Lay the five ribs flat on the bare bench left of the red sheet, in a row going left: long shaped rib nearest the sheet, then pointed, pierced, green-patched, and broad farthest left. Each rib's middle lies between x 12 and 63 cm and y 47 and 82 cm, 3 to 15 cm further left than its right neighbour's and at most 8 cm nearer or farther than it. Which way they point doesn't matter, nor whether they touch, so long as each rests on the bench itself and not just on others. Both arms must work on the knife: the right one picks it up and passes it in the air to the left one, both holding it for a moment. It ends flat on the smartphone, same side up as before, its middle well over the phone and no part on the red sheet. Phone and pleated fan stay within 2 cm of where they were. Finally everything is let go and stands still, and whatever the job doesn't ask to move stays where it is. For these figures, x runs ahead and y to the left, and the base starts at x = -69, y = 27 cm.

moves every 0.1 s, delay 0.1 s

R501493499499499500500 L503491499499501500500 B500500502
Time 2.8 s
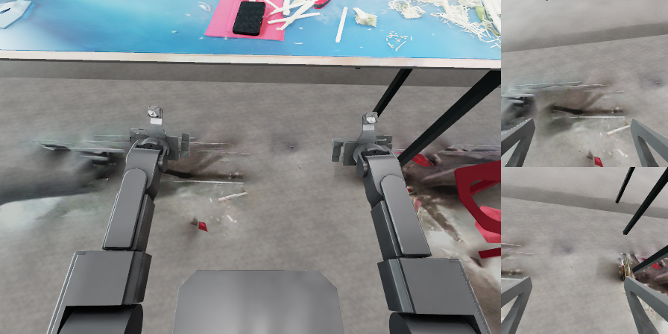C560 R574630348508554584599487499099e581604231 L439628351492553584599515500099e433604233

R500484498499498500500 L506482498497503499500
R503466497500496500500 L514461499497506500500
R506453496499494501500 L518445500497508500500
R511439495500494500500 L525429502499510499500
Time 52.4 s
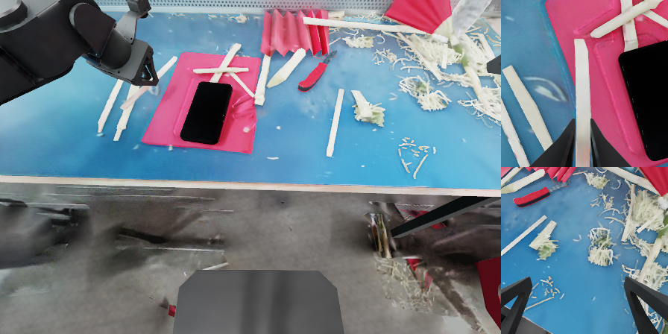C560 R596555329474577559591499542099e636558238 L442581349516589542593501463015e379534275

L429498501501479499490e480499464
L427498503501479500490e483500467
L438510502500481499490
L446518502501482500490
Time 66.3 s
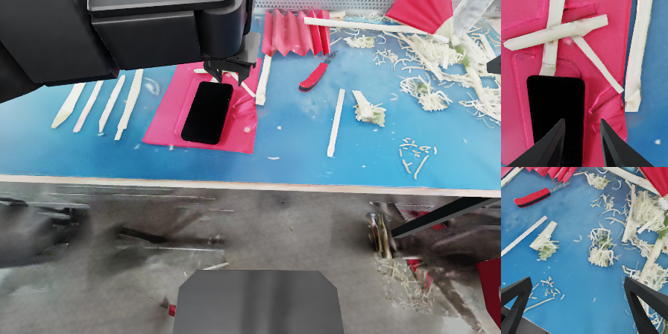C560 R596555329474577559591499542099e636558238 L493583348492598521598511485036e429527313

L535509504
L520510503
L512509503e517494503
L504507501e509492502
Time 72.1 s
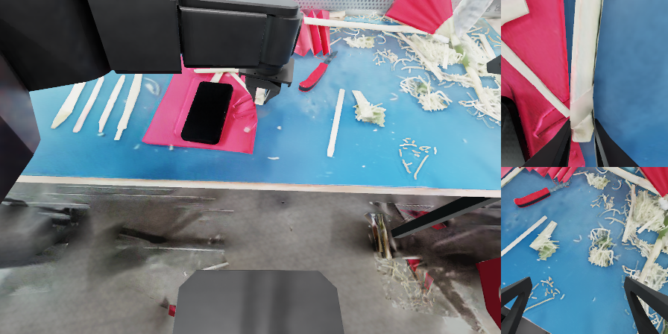C560 R596555329474577559591500540085e636558239 L503595349488599510598513488022e447524317

R485507507500505500463e503489507 L497492476
R478505509501506500484e504486512 L496486471
R476507508500508496500 L488469482
R472505512502510498500 L483453493
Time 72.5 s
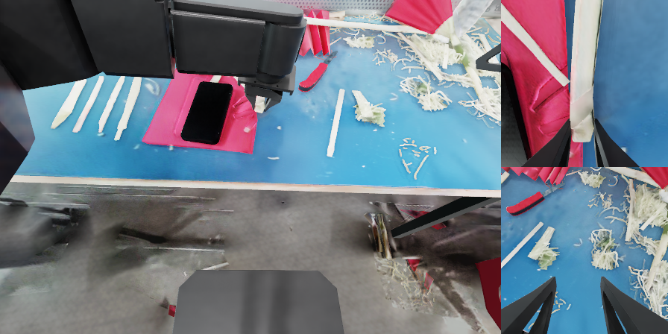C560 R592558333484577562597499526047e636557244 L503591340488599509598513486022e442521316

R459508515502510501500e485507541 L459462499502499498490e457461490
R456512516501511501500e482503547 L440482496502498497490e438476484
R458510515501511498500 L425496493501497499490
R455511517501511500500 L427500489499498499490
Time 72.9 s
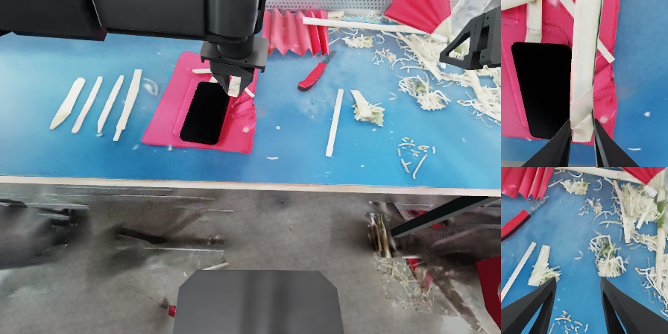C560 R581561340500575567600498503047e630556261 L482581339490599510599511490022e425511311

R453515517500511501500e479473559 L432499488499499498490
R462512518500512498500e481448562 L431498490500498498490
R468510520500513496500 L429497492501497498490
R467512521500514496500 L430497492501497498490
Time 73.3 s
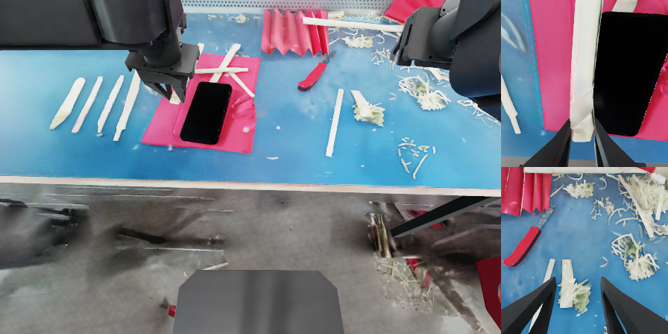C560 R566565347511574567598502482047e619547283 L455582335493600507599507490022e400510298

R463532522499513497500e448480553 L430497492501496498490
R479525515500506496500 L457497495501497499490
R495522503497503498500 L483497498
R506509498498502498500 L502497501
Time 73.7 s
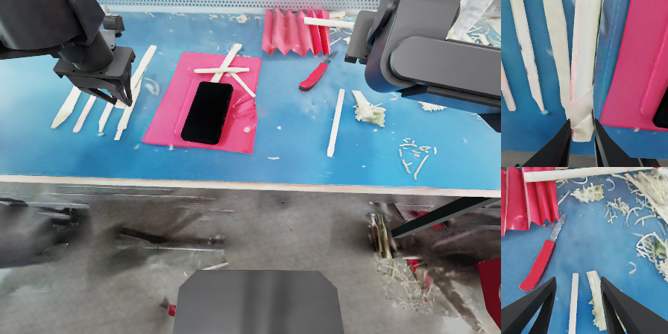C560 R554572353518574565596501473047e607539298 L436582333495600507600506495022e386509285

R505501499 L503497501
R505497499 L502497501
R504494499e499489498 L501495499e501491503
R502485501e499483499 L500492499e500488502
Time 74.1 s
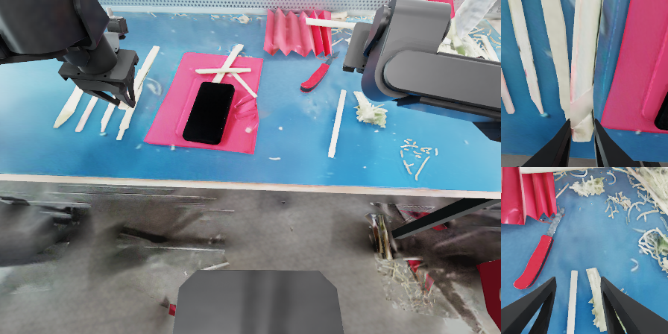C560 R556574353520573565596500471047e607541297 L438584334495600508600506493022e386510286

R502479500e501477500 L500488500e500486501
R490503509500505501500e482506503 L473501499501499499490e485492484
R490505510500505501500e481509503 L474500500e486492484
R490509501496504501500e485504501 L475496496498493500490e490489488
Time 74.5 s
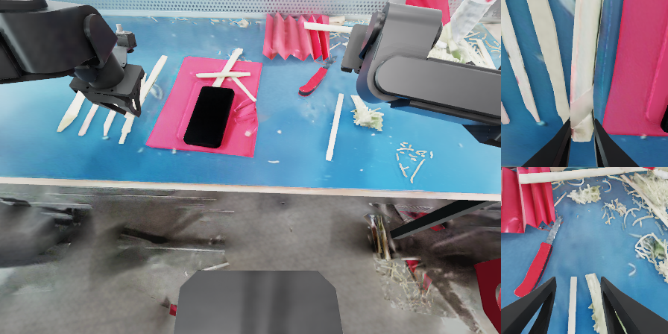C560 R556580355522573565595501468047e607545297 L435592331495600508600505492022e387514283

R500491500e496489499 L495487501e499485498
R502484502e498484499 L501485502e501484501
R500485501e498485499 L502484502e501484501
R499487500499502500500e497486499 L500485502e500484500
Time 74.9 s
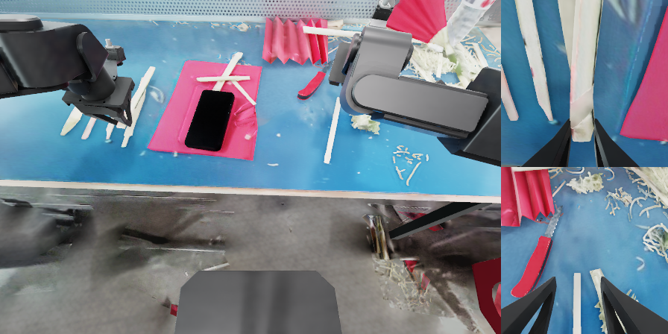C560 R552579356523572565594499467047e600547298 L429591332495600507600505494022e381513283

R499490499e496489499 L500485503e500485500
R498489500e496488499 L500485502e500484501
R500485501e498486499 L501482503e500483500
R499484501e498486499 L501482502e500484500
